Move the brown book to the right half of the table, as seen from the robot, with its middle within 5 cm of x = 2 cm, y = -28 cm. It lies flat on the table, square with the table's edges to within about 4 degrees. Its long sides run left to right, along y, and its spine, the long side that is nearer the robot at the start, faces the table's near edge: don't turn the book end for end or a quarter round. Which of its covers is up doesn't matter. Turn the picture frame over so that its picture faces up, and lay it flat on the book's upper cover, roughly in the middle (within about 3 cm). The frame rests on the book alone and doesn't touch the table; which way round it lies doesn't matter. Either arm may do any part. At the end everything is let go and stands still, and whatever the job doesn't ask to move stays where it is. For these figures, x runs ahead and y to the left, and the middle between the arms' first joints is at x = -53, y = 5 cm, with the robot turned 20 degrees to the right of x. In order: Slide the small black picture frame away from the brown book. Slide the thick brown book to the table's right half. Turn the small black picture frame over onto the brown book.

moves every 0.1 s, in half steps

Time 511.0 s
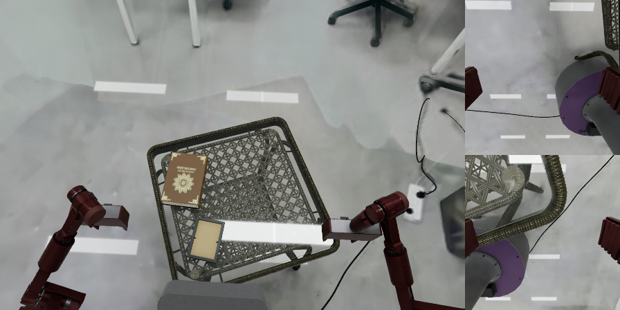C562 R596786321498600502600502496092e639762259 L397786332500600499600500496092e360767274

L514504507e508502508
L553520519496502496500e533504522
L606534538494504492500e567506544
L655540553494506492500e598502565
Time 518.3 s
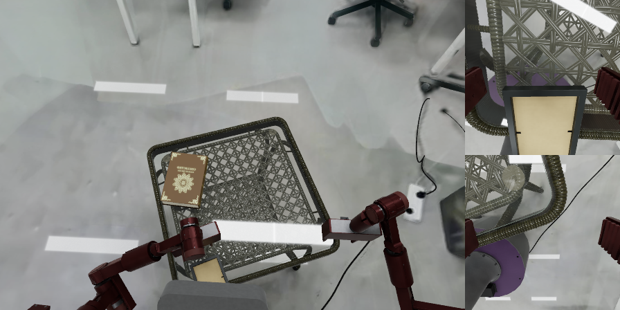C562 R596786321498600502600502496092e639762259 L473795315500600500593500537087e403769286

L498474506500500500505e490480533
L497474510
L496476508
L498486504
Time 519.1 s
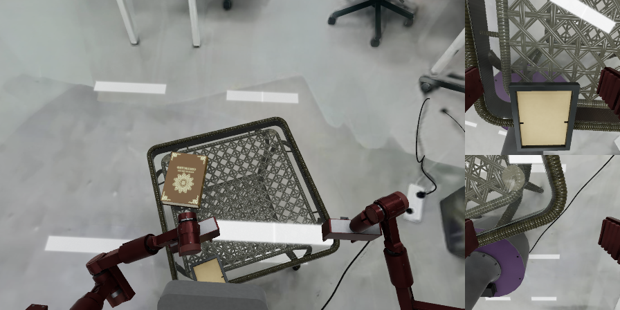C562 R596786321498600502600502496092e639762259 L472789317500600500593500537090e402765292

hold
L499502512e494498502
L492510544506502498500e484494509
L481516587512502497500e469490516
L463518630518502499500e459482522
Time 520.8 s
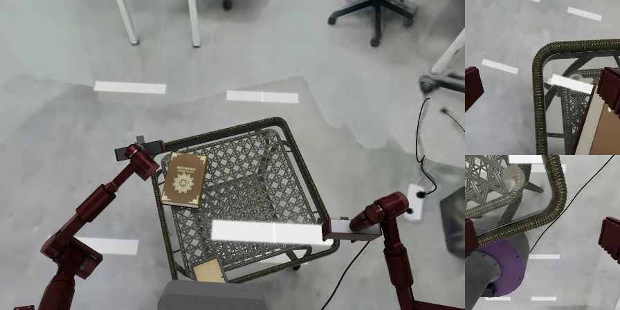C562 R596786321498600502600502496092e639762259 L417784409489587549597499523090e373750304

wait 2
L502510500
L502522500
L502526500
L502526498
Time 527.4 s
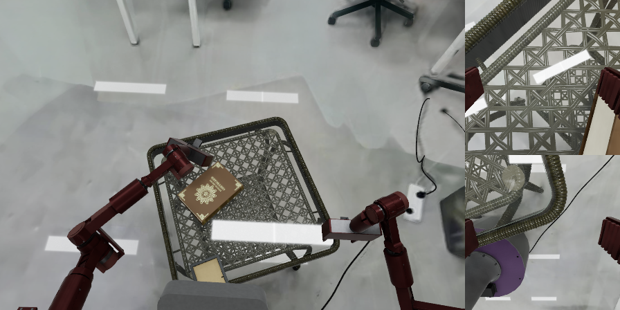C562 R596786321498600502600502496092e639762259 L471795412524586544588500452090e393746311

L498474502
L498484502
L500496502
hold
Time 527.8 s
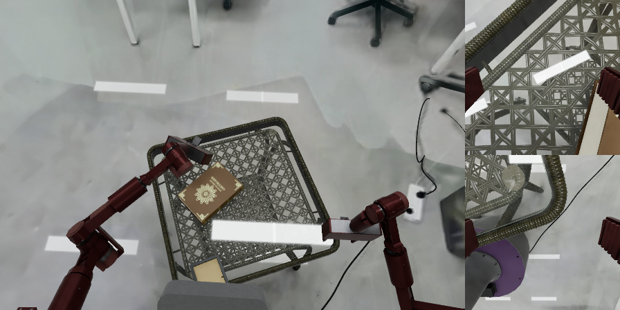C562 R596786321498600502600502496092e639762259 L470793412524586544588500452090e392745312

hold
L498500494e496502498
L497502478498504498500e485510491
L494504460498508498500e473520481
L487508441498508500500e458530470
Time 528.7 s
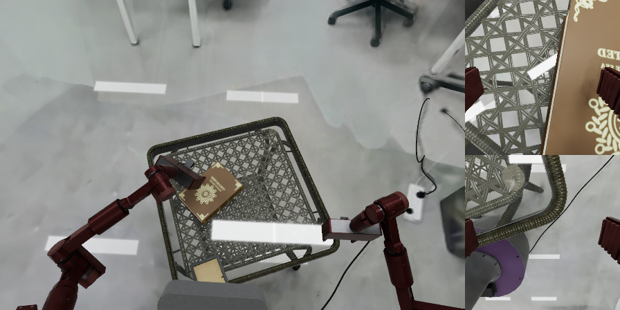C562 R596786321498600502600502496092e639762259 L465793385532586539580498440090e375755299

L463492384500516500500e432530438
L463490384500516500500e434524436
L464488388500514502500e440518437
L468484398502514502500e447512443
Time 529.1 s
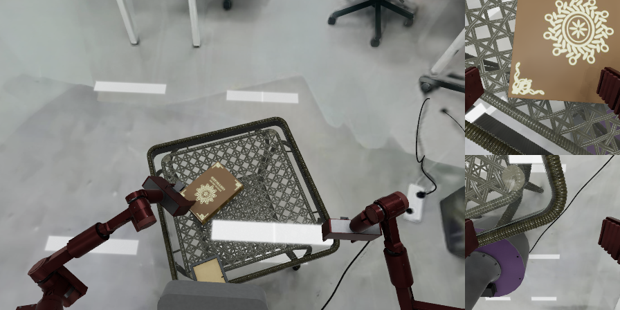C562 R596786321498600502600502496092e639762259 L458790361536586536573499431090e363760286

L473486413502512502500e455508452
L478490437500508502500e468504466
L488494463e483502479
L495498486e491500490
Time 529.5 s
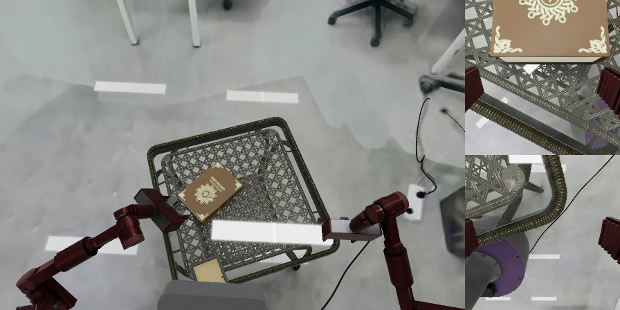C562 R596786321498600502600502496092e639762259 L454787350536586535569500427090e356761280

hold
hold
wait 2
R490502495502502506500 L502510502
R481504487505504512500 L502520504
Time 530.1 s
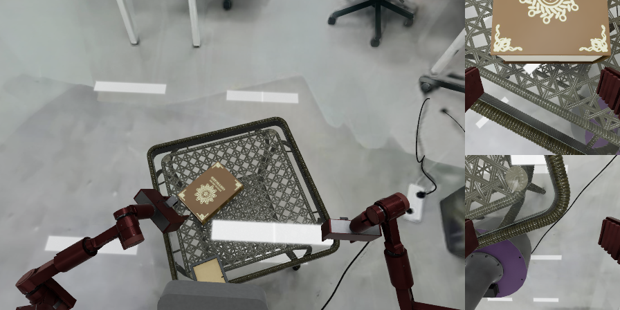C562 R594787321495600503600505495092e639763257 L454788350536586535569500428090e356761279

R479506483505506512500 L502524504
R479506483505506512500e520496469 L504526504
R479504485505504514500e528492466 L504526504
R481504485505504512500 L504524504e511514483
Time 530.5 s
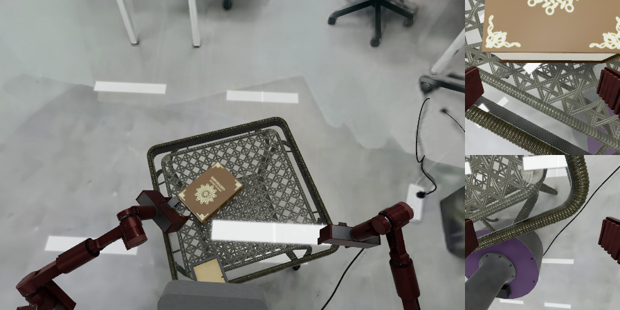C562 R591787318487599507599514492092e642763251 L454793351536586535569500428090e356762278

R479506483505506512500 L504524502e511516483
R477506483505506514500 L506526502
R479504483505506514500 L506526504
R479504483505506512500e512500457 L504524504
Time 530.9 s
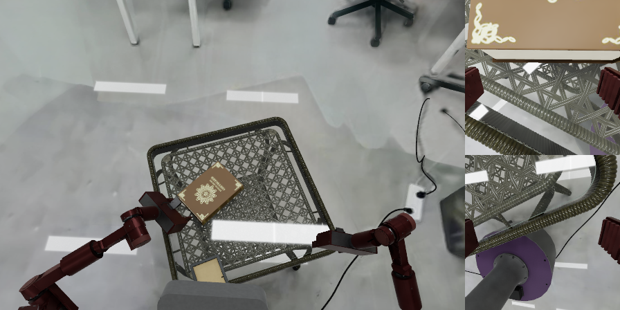C562 R585788314476596512596525488092e642765241 L455799352536587535569500428090e358764275

R479506485505506512500e510500457 L504524502
R479506483505504514500 L504526504
R479506483505504514500 L508524506
R479506483505506512500 L511520509
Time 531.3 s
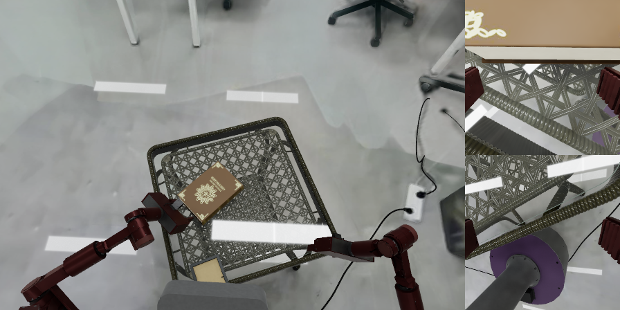C562 R580789311468593517593535486092e643765231 L456804353536587535569500428090e359765274

R479506483505506512500 L513514513
R479506483505504512500 L515510515e522510503
R479504483503504512500 L515504519500506500500e519504509
R479504483503504512500 L513502523500510500500
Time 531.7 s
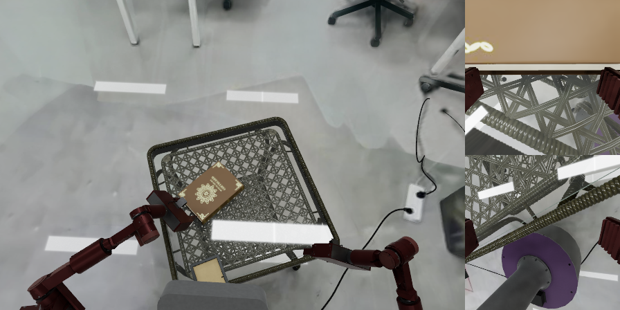C562 R576790308460589521589543484092e643765222 L459807356536587533567500426090e363766276

R479506483505504510500 L509500526500512500500
R479506483503504510500 L511498525500512498500
R479506483503504510500 L511498525502512498500
R477504483504504508500 L514498527502512500500
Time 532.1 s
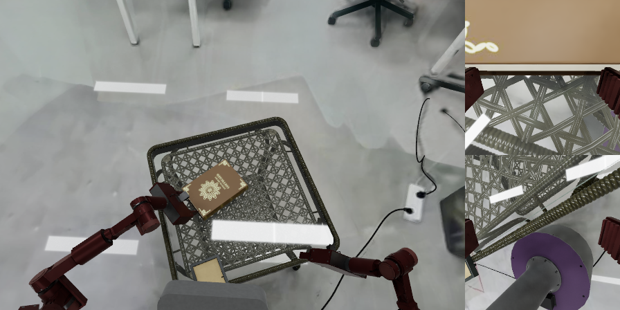C562 R571791305455586525585550482092e642765212 L461807362540586530560500420090e364764281

R477506483502504508500 L513498525500510500500
R479506483503504510500 L513498525500510500500
R479504483505504510500 L515498525500512500500
R479506483503504510500 L515498523500512500500
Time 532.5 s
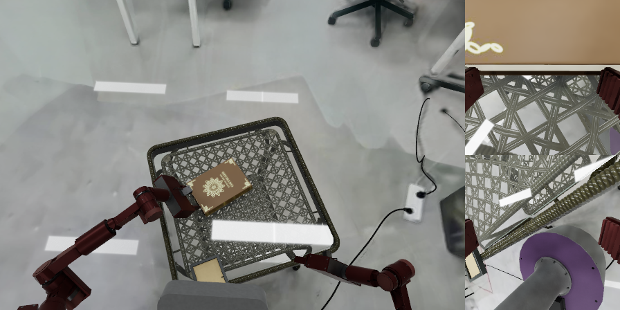C562 R567792301450582529580556481092e640764203 L464806367542587527553500415090e366762287

R479506483503504510500 L517498523500512500500
R479506483502504508500 L517498523500512500500
R477504483502504508500 L517498523500512500500
R479504483505504510500 L517500521500512500500
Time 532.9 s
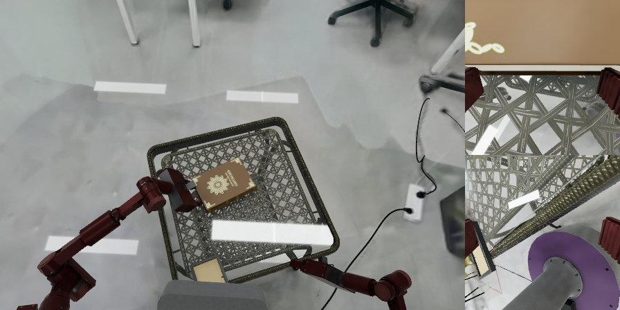C562 R562793298445577532576562480092e637763194 L467807372544587523545500411090e370759292

R479504483505504510500 L519498521500512498500
R479506483503504510500 L519498521500512498500
R479506483503504510500 L521498519500512500500
R479504483503504510500 L523498519502510500500
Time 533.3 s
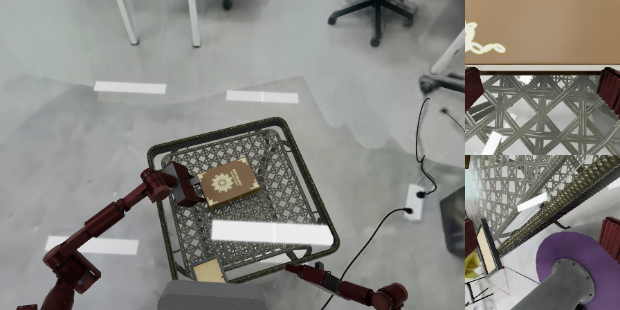C562 R557794295441572536570568480092e634760185 L471806376546587519537500407090e374756297

R479504483505504510500 L525500519502510500500
R479504485505504510500 L523500517500512500500
R477506483503504510500 L525498513500512500500
R477506483503504510500 L525496513500510500500
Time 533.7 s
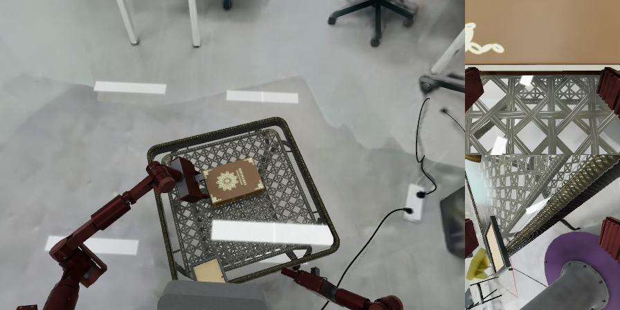C562 R553794292437566541565574480092e630757176 L476806379547587515530500405090e379754302

R479504483503504510500 L527498513500510500500
R481504483502504508500 L527498513500510500500
R479506483503504510500 L527500509500508498500
R477506483503504510500 L529498508500506498500
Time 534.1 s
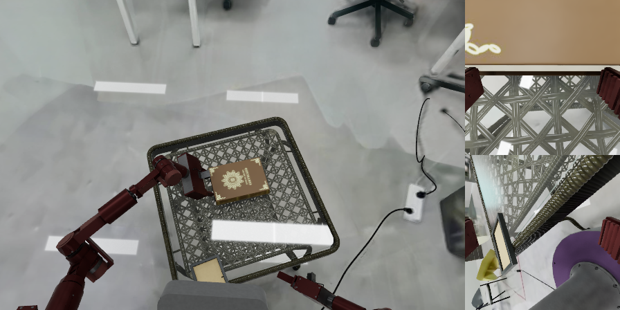C562 R549795289434561544559579481092e626753168 L481806382549587512524500403090e384752305

R479504483503504510500 L528498506500506500500
R481504485503504510500 L530498502
R481504485503504510500e472484469 L532498500500504500500
R481504485505504510500e472486469 L530500502
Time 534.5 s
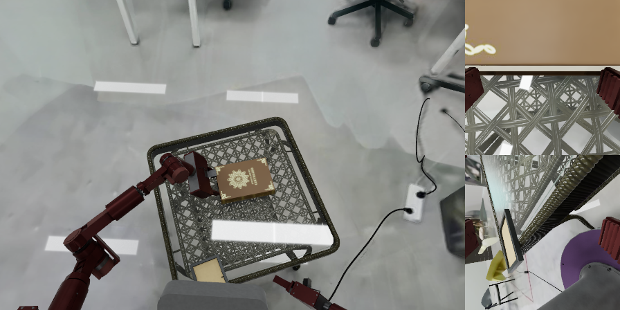C562 R545796286431554548553583482092e621750162 L487806383549587511521500402090e389750307

R483504487503504510500 L528500502
R483504489503504510500 L530500498
R485502491505504510500 L530498496
R487502489503504510500 L528498496
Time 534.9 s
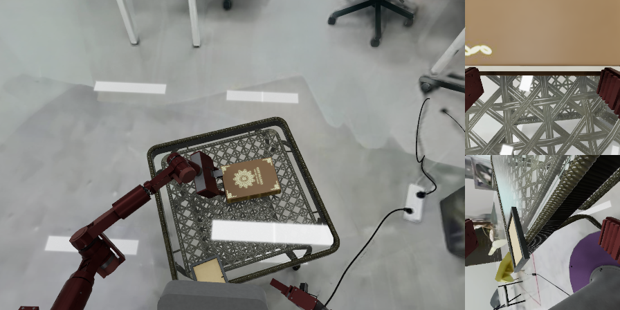C562 R541797284429548551546587483092e618747157 L493806383549587510520500402090e394749309

R485502489503506510500 L530500494500496498500
R485504489503506510500 L530500492500494500500
R485504489503504512500 L530502492500494500500
R485502491503504510500 L528500494500494500500
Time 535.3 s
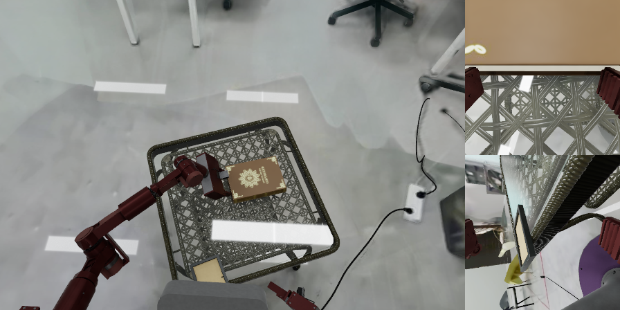C562 R538797282427541555539591484092e614744154 L499806382548587512524501403090e397750308

R487502491503504510500 L526500495500494500500
R500500500500500500500 L500500500500500500500
R500500500500500500500 L500500500500500500500
L502502500
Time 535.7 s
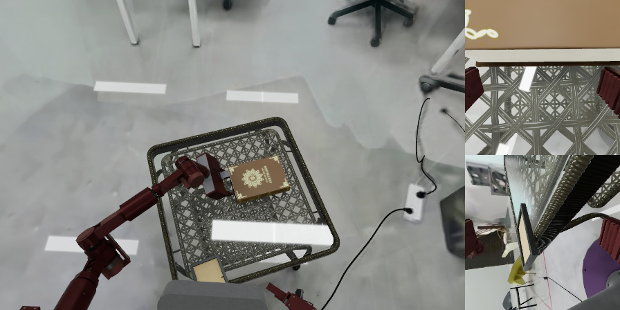C562 R537797281426539556537592485092e612744153 L500806382548587513526501403090e398750308

L496500500
hold
hold
hold
L490498497498498500500e492502496
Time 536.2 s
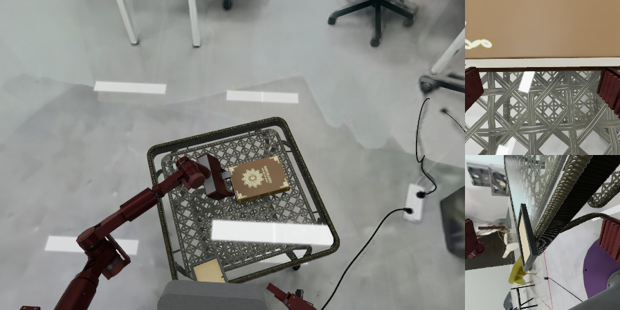C562 R537797281426538556536592484092e612744153 L500806381549586513526500403090e396750308

L463490486494494498500e471512490
L427478476488490497500e443520477
L392466466484486495500e420526466
L362456460484482497500e403528453
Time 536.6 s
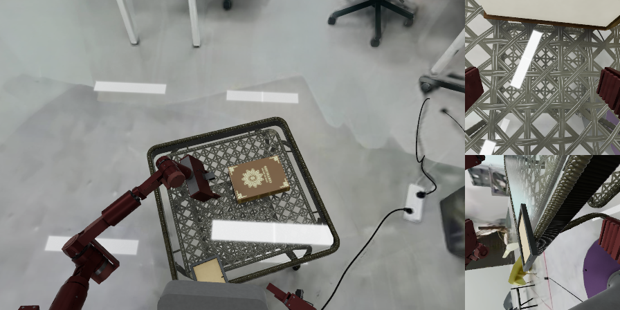C562 R537797281426538556536592484092e612744153 L482799375550586509533491406090e384754302

L335448451486482499500e391526442
L325442444490480503500e388518434
L324438440492480506500e394510432
L334442437494482508500e406504433
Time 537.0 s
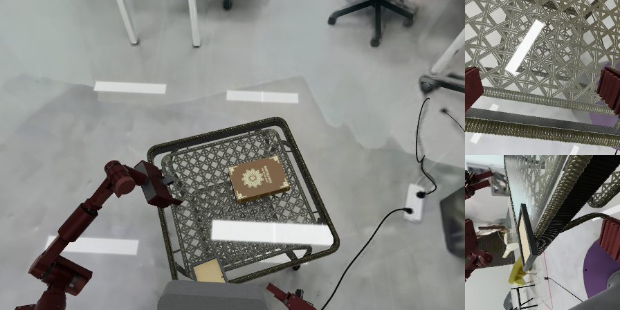C562 R537797281426538556536592484092e612744153 L445787363546588510547485413090e362758290

L354448440498484508500e418498438
L389458452500488508500e439494451
L436476472500494506500e466496474
L475492489e487498491
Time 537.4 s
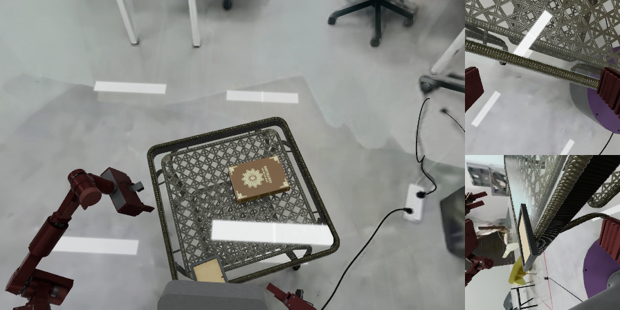C562 R537797281426538556536592484092e612744153 L425779355541590513554487417090e351757281

L496500498
L500500500
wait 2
R494502498500500502500e494500498
R473506491502502508500e476502493
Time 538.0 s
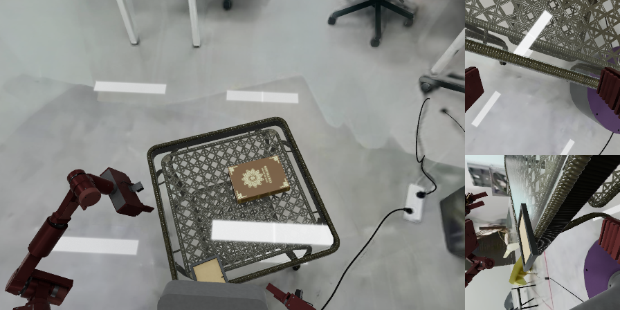C562 R536798281426537556535593485092e610744152 L425779355541590513554487417090e351757281

R449512485505502514500e453504487
R431512480505504518500e435504486
R419510477505506520500e425500484
R411508477505508522500e419498486
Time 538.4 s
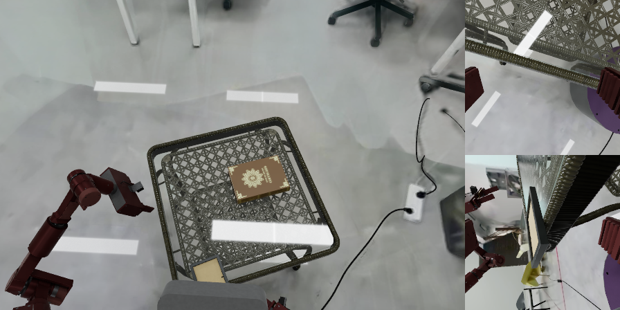C562 R521800276424525560522597489092e597744149 L425779355541590513554487417090e351757281

R407504479505510522500e417496489
R417500483505510516500e429494492
R433500488503510512500e444494495
R460500492500506508500e466496498
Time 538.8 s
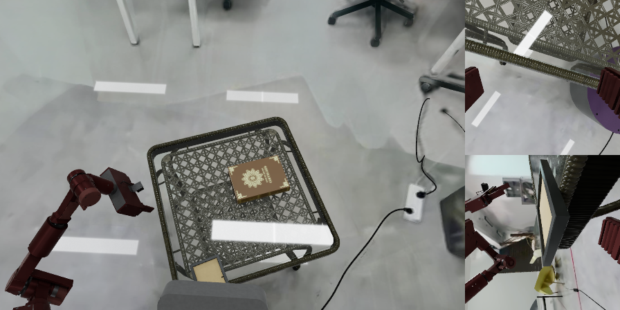C562 R505801273426514566511599491092e584743148 L425779355541590513554487417090e351757281

R484500497e486498499
hold
hold
hold
hold
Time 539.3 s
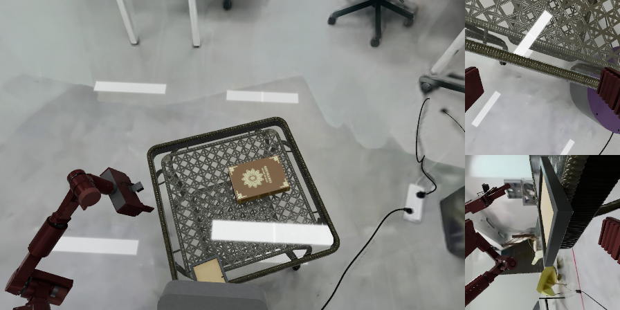C562 R504801273426514566510599490092e582743148 L425779355541590513554487417090e351757281

R492504504502500502490
R485510511504500504490
R481512511504500506485
R481512511504500506487
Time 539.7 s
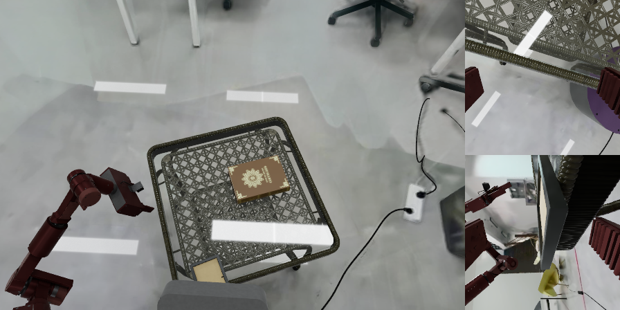C562 R501803274426510566508599493076e579746150 L425779355541590513554487417090e351757281

R483512513504500506484
R483512515506500506487
R483510515506500506484
R483510515504500506487
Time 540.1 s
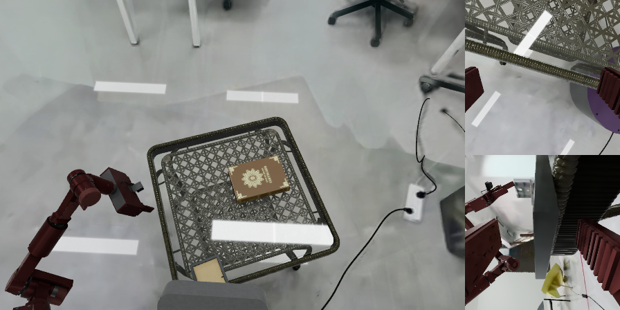C562 R497806277426505567504600497055e575750154 L425779355541590513554487417090e351757281

R490506509502500502460
R498502504500500500460
R500500500500500500469
R500500500500500500482
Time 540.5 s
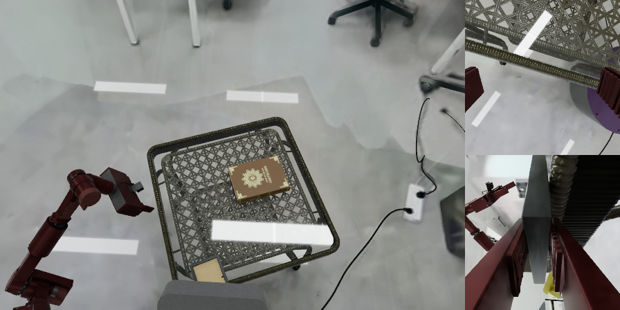C562 R496806277426504567502600497014e574752155 L425779355541590513554487417090e351757281

R500500500500500500487
R500500500500500500487
R500500500500500500488
R500488502
R500478504
R498474506496500504490
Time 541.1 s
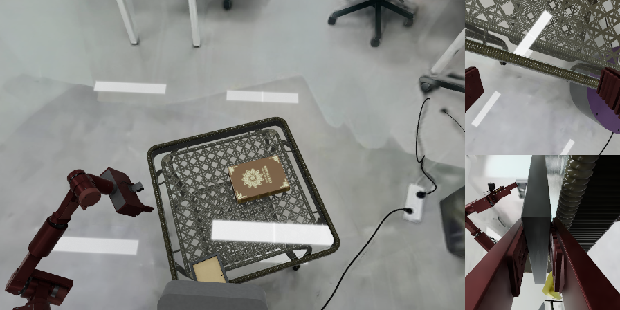C562 R496803279426504567503600497014e574751154 L425779355541590513554487417090e351757281

R498474508490500509490
R500474508481502517490
R500474508473502524490
R498474506477500521490
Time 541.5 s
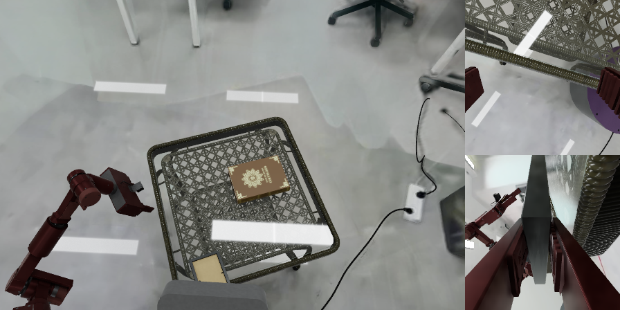C562 R496798280426504567489598482014e577751154 L425779355541590513554487417090e351757281

R500474508481500519490
R501476510477502521490
R499474510473502524490
R499474510471500526490
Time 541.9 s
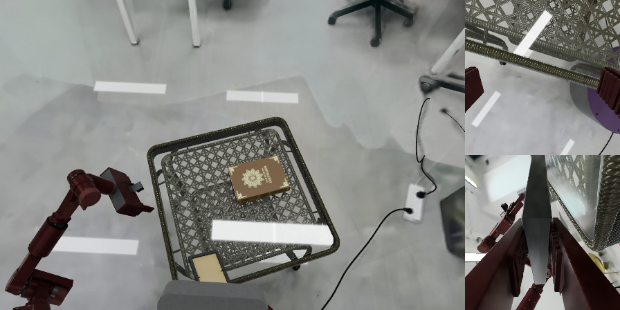C562 R496793282426504567472589464014e580751154 L425779355541590513554487417090e351757281

R501474510471500526490
R501476510473502524490
R501476510473502524490
R501474510473500526490
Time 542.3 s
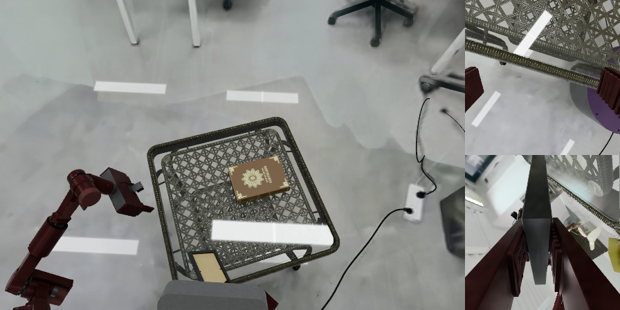C562 R496788284426504567456572447014e585752154 L425779355541590513554487417090e351757281

R499476510473500526490
R499476510471502526490
R501474510471502526490
R501474512473500526490
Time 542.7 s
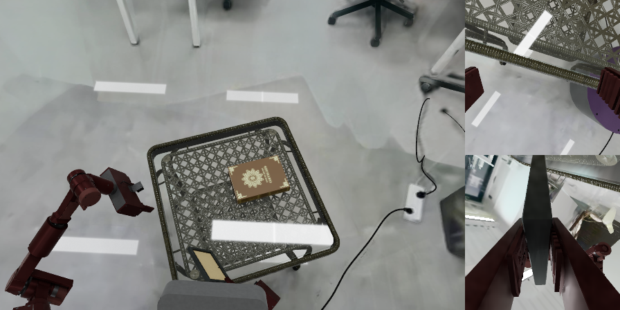C562 R496782287426504567443549434014e590755156 L425779355541590513554487417090e351757281

R499474512473500524490
R499476512473502524490
R501476512473502524490
R499474512471500526490
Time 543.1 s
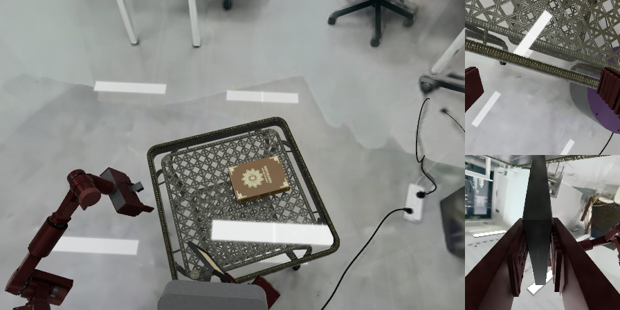C562 R496777290426504567435521427014e596758160 L425779355541590513554487417090e351757281

R499476512473500526490
R500488506458502538490
R500498500441502553490
R500500500437502556490
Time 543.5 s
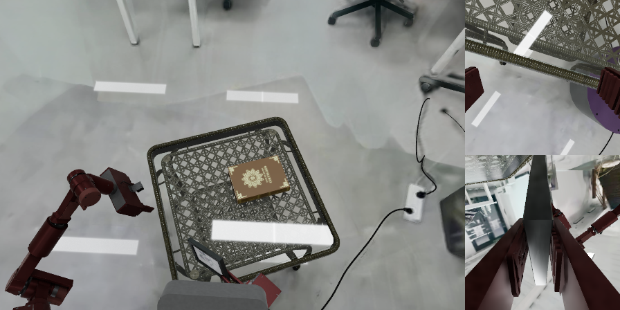C562 R496775291426504567435472430014e602761164 L425779355541590513554487417090e351757281

R500498500437502556490
R500498500437504556490e519506511
R500498500437504558490e517506513
R500500500437502556490
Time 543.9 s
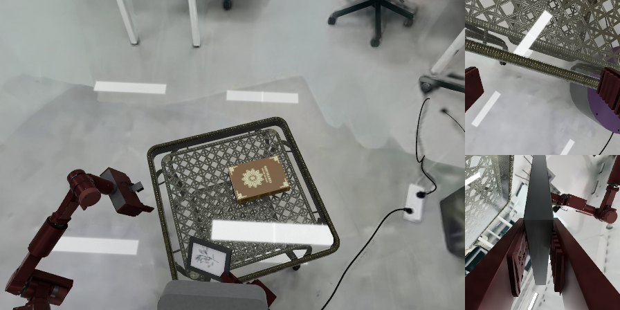C562 R496774291426504567459419459014e608763168 L425779355541590513554487417090e351757281

R498500500437502558490
R500498500439502555490e517506515
R500498498435502558490
R500498500466502532490
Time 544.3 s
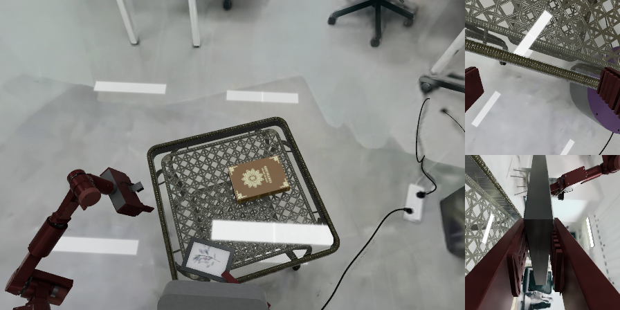C562 R496775291426504567496400501014e613764172 L425779355541590513554487417090e351757281

R498500500494500506490
Re506502506
hold
hold
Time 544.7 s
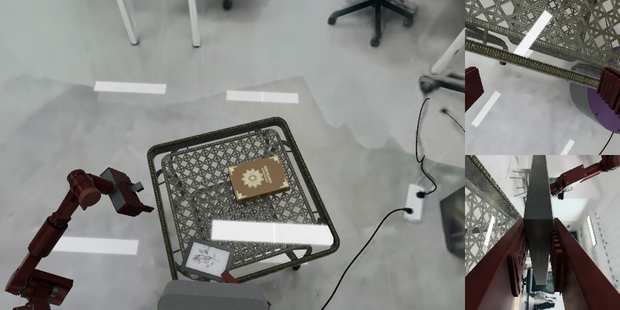C562 R496775291426503567498400502014e613765173 L425779355541590513554487417090e351757281

hold
hold
hold
R505502518500504498490e492506506
R514510569504518492490e463522516
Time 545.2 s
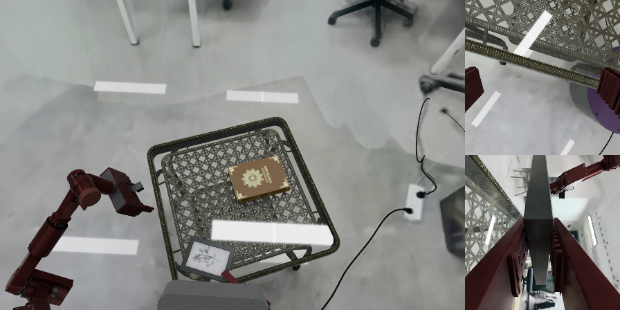C562 R496775294428504569496400502014e610766174 L425779355541590513554487417090e351757281

R527516629505532486490e422542532
R546512676503546486490e387552550
R565506703505556482490e357550564
R581506702497560484490e342540577
